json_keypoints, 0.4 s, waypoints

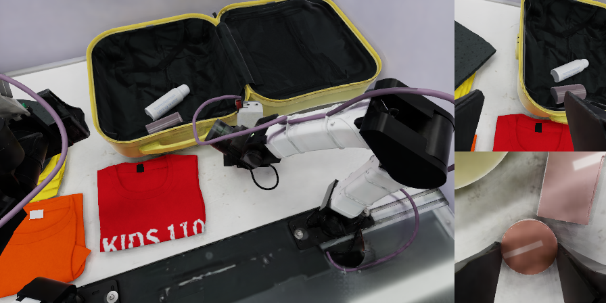R 236 -168 18, 60 -21 -77, -32 -95 0, 56. L 293 202 267, 97 -8 -24, -2 -97 25, 91. Camera -117 -8 719, 47 -15 -87, -31 -95 -1
{"right": {"points": [164.2, -142.9, 110.8, 248.6, -131.8, 18.1, 224.2, -203.5, 18.4]}, "left": {"points": [176.9, 212.1, 295.8, 291.9, 148.7, 281.2, 294.2, 255.8, 253.6]}}

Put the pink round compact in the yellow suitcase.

{"right": {"points": [151.2, -143.7, 193.0, 233.1, -142.5, 100.8, 214.6, -196.1, 101.2]}, "left": {"points": [176.9, 212.1, 296.0, 292.0, 148.8, 281.4, 294.2, 255.9, 253.9]}}
